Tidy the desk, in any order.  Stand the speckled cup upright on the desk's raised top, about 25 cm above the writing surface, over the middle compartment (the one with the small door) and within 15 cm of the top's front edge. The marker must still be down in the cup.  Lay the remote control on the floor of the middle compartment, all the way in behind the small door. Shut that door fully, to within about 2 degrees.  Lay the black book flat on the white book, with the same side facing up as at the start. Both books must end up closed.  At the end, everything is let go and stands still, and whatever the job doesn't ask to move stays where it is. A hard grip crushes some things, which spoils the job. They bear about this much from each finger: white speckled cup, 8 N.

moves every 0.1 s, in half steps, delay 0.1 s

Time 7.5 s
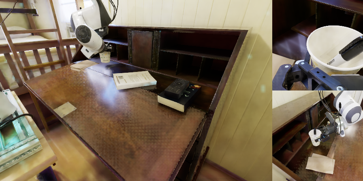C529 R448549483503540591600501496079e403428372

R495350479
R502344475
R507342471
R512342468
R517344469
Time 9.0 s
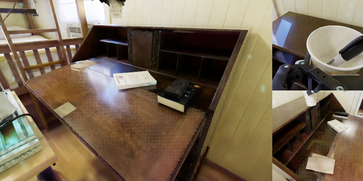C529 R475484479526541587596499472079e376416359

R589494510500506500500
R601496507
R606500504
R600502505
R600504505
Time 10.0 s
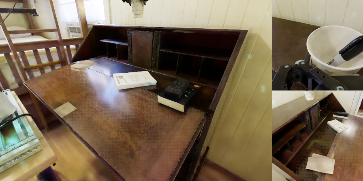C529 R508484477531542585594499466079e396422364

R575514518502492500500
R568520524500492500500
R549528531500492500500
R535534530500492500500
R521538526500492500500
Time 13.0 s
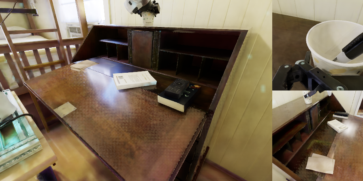C529 R522498481529541586595500468079e412431369

hold
hold
hold
hold
hold
hold
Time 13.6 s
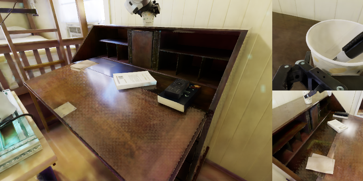C529 R522498481528541586595500469079e412431369

hold
R498500500500500500505
R498500500500500500505
R497502495
R494504491
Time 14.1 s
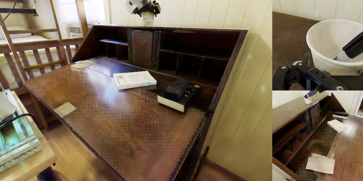C529 R522498481528542586595500469085e412431369

R486504479
R479504466
R468502448
R455498431
R443492414
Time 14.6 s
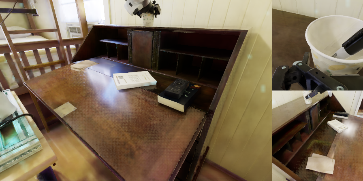C529 R521500478528542586595499470085e411430368

R433490401
R436490413
R429506417502510508500
R422520421503516512500
R427524434503514512500
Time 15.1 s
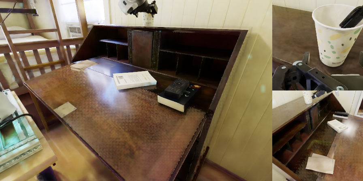C529 R515499466529541586595501468085e403424363

R425542443502520516500
R427554449501526520500
R435556457501528520500
R436568469497532521500
R439576479498534523500
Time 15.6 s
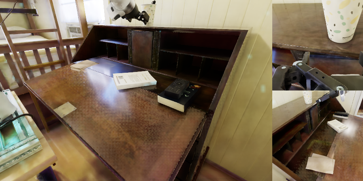C529 R505508460534542584589513457085e396421361

R445572485497530521500
R450580492498530523500
R460586496496532526500
R467586498496532524500
R466596503496532526500
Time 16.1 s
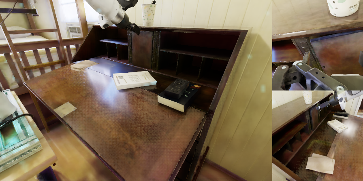C529 R497520460542546578577526442085e396422364

R469598506496532526500
R473590507496530526500
R478594510496530526500
R482592509496530524500
R481588507495528522500
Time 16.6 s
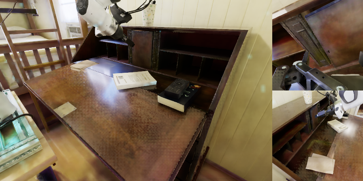C529 R492535463549551571561538431085e402425368

R486564502494518518500
R490556501493512514500
R494546500493510512500e503516534
R496544499494510510500e497514538
R490540502494510510500
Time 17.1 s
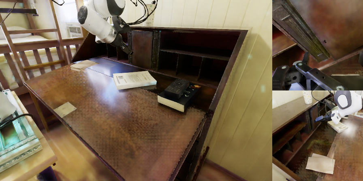C529 R491546465551555566552542426085e406429373

R487534505497508511500
R490530501499508511500
R495528495498508509500
R497528495498508509500e492508525
R497528497500506506500e489510530
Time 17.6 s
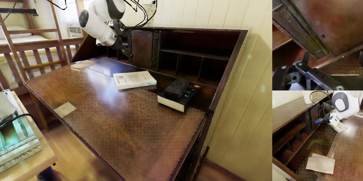C529 R491551466551557565550542424085e406432378

R492522502500506506500
R488518503500504506500
R491512498500504506500
R495508495500504506500
R494508493501504506500
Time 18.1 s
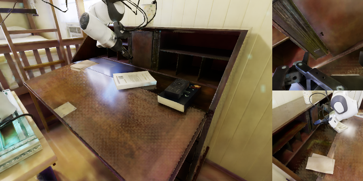C529 R491553467552557564549541423085e405433382

R492508494500504506500
R490508494500504506500
R490508492500504506500
R490508492500504506500
R490508492500504506500
R490508494500504506500
R490508494500504508500
R490508494500504506500
R490508494500502506500
R490508494500502506500
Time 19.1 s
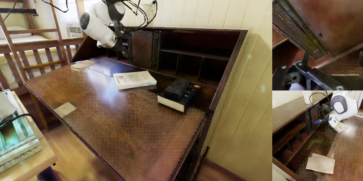C529 R492553467552557564549542423085e405433382

R490508494
R490506494
R490506494
R490506494
R490506494
R490506494
R490506494
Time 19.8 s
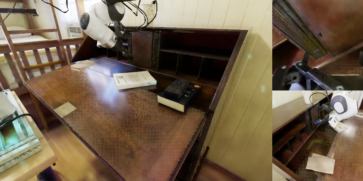C529 R491553467552557564548543423085e405433382

R490506494
R492504494
R495502495
R497500495
R499500496
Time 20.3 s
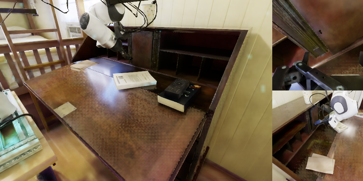C529 R490554467551558563547543423085e405433382

R499498496
R504498501
R510498506
R521498517
R535498530e506522530
R545498538e509530537
R548502543
R543504540
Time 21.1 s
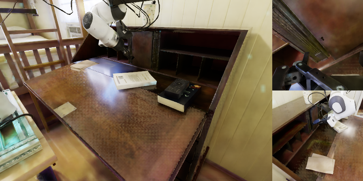C529 R494553470550558564547544423085e406435384

R541506531
R541506514
R539504500e504518522
R540502488e502512516
R539500482
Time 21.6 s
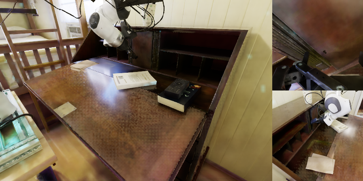C529 R499554473550559564547544423085e408438387

R531496484
R523496486
R517496477
R510496468
R504496458
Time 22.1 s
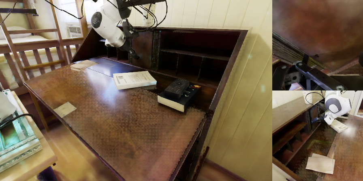C529 R501554471549559564547543423085e408438388

R497496447
R491496432
R488496421
R487494408e471462466
R489494400500504494500e472460462
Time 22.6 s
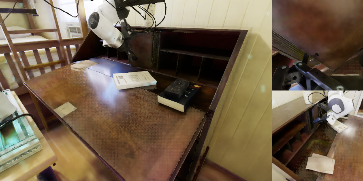C529 R498555467549559564547544423085e406436386

R495492386499504494500
R501490374499504494500
R513490367500504494500
R524488362500504494500
R531488387503506495500
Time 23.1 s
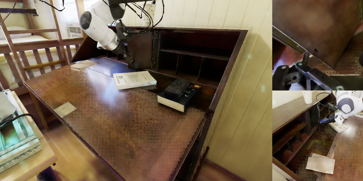C529 R493555452548560564548543423085e402430380

R541486394505508495500
R549484403505508495500
R556482411507506494500
R560480419507506494500
R561478433509506496500
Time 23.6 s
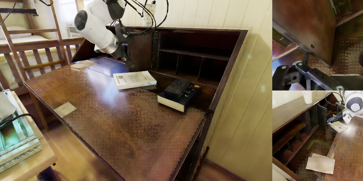C529 R495557435548562562548541422085e402427373

R561478447509506496500
R557476463509504496500
R551476474509504496500
R540476479511502495500
R530476482511502495500
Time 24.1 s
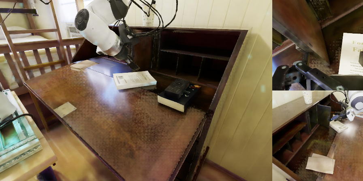C529 R501557424549562561546540421085e403427370

R512476474509502496500
R492478467509500496500
R484478446507500496500
R479478427507498496500
R494472413506496492500
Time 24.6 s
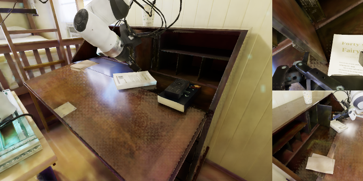C529 R502556417550562561545541421085e403426368

R509470407504494491500
R517468413503492489500
R525468419498488486500
R530470424494484483500
R534470425491480480500
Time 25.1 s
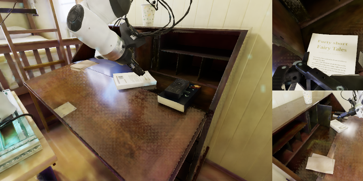C529 R506555400550562561550537422085e403424362

R529472445493484481500
R535472444493482479500
R540474440490480478500
R548474430488478476500
R543478443491482480500
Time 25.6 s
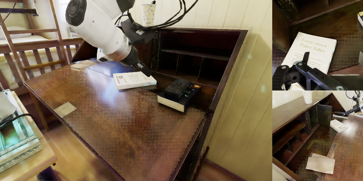C529 R512552387549562561561525425085e404424358

R547484441489480480500
R548488438488478478500
R554488428486476477500
R545492441489480480500
R548494438489482482500
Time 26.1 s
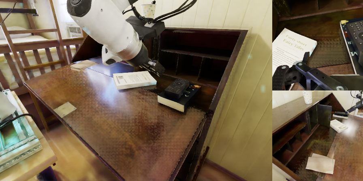C529 R519549374549563560570512430085e407425356

R547498441492482484500
R547498442492482484500
R538500455495486487500
R535504460497488488500
R531506467500490492500
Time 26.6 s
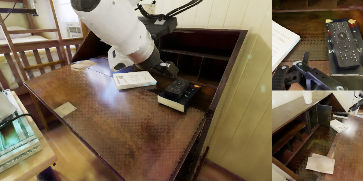C529 R526548363549564559576502435085e412428355

R527506470500492494500
R526506473502494493500
R523504478502494493500
R520502482502494493500
R518500483502494493500e517512487
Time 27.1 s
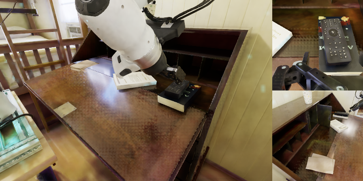C529 R529550358549564559576501435085e416430354

R517498485502494493500e517510485
R517498485502494493500
R515496488503494495500
R513496495503494495500
R510496499505494495500
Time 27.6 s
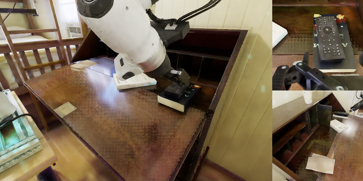C529 R531551355549564558576500436085e417432353

R507496504505494495500
R507496504505494495500
R507494504505494495500
R507492502505494495500
R507492502505494495500
R507492502505494495500
R507494502503494495500
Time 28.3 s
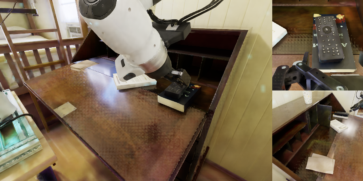C529 R532551354549564559577500436085e418432353

R507494502503496495500
R507494502503496495500
R505494503505496495500
R505494503503496495500
R507494502503496495500
R507494502505496495500
R507494502503496495500
R507494502505496495500
R507494502505496495500
R507494502505496495500
R507494502505496495500
R507494502505496495500
R506494500503496495500
R504496501
R504498501
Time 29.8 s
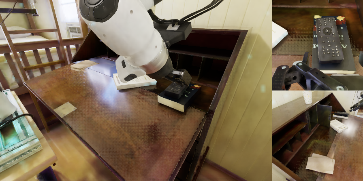C529 R532551354549563561578500437085e419432352

R503498503
R503498503
R503498503
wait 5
R503506503
R508510506500498498500
R515526517500494500500
R522538523500492500500
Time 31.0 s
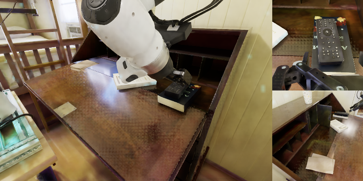C529 R533551355548562562579500439085e420433353

R521534519
R520538515
R519538512500496500500
R519534512
R514524507
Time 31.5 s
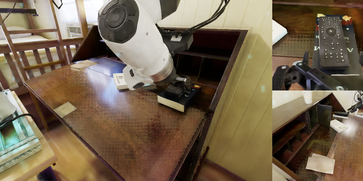C529 R535558359546562563581500442085e424438354

R511520503
R509518502
R509516502
R506516500
R506512500
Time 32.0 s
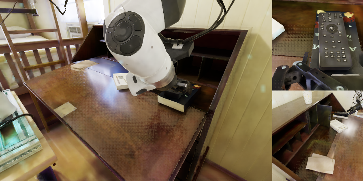C529 R537562360545562564582500442085e427441355

R504510501
R504510501
R504506501
R504504499
R504500499
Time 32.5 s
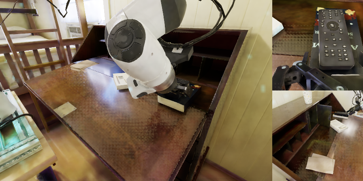C529 R537565361545562564582500442085e429442355

R504498499
R504498499500500498460
R502498500500500498460
R502500500500500498460
R502502500500500500460
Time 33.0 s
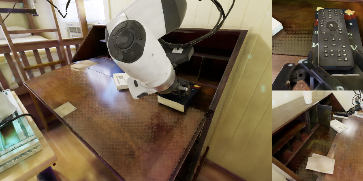C529 R537565361545562564582499443067e429443355

R500502500500500500460
R500504500500500500460
R500502500500500500460
R500502500500500500460
hold
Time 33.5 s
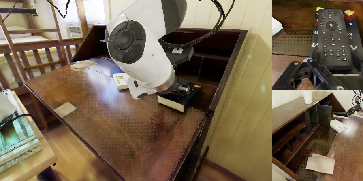C529 R537565361545562564582499443059e429442355

hold
R500494500
R498484500
R490464502
R483444506
R457436517
R427436531
R419450531499502504490
R402464538
R395472541497504503490
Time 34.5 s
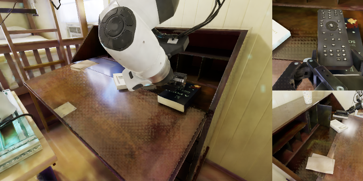C529 R533558364546560565582500443059e423437355

R387478543496504501490
R408478534
R406478535
R402476538496506501490
R395478541496506501490
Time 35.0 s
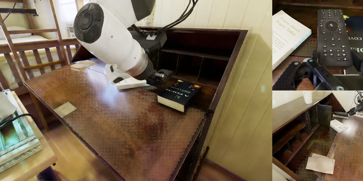C529 R519557371546561565582500442059e415430355

R410478536
R409478538
R405478539
R397480543
R414482535
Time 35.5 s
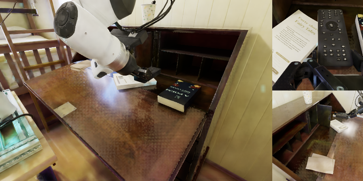C529 R507556378547562564581500441059e406424354

R413482539498504500490
R410484544
R402486552
R416486542
R416486544
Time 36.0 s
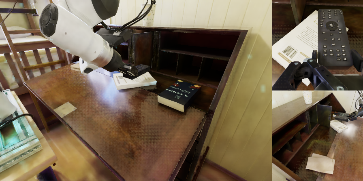C529 R494556387548561563580500440059e398421354

R414486545
R406488551498504500490
R419488539
R418488542
R417488546
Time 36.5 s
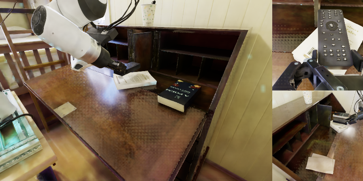C529 R483556397548561563579500439059e392418354

R411490554
R424490540
R429492547
R435492554496502501490
R433494567
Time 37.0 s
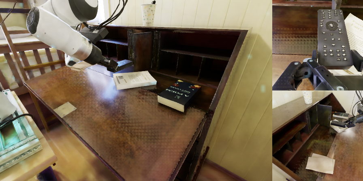C529 R474555407549560563579500439059e388417354

R441496550
R454498555495502503490
R470500559495504503490
R478502568495504503490
R499508577495502503490
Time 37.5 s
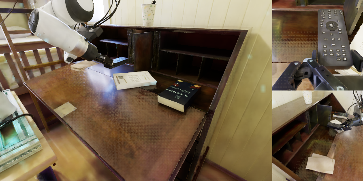C529 R467554420551559562578500437059e386417357

R516518578493502504490
R532524576493504504490
R546530573491506506490
R551532570491506506490
R552532567491504506490
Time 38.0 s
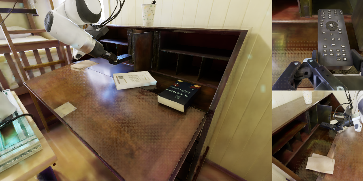C529 R473555435553558562576500435059e392421365

R556534566491504506490
R560534565491506506490
R554532556491506506490
R554530558491506506490
R557530560491506506490
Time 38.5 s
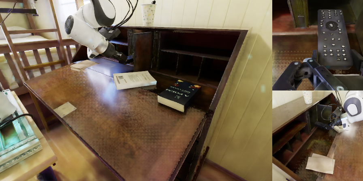C529 R485558447555559560574500433059e401427375

R553526554493506506490
R558526555493508506490e515552575
R560526555493508506490e512556579
R547522546493508506490
R545520548493506506490
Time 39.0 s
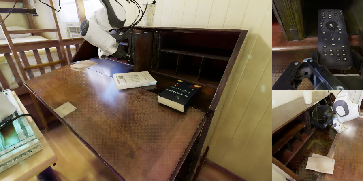C529 R497562457556559558572500430059e406436385

R551516545493506506490
R558512543493506506490e503554561
R563512544493506504490e502558564
R559512547493504504490
R554512548493504504490
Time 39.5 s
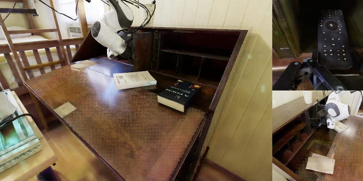C529 R507564466557560556570500429059e409444393

R540508535493504504490
R538508527493504504490e495546545
R533506525495504503490e492542541
R531504523494504501490
R519500518492504502490
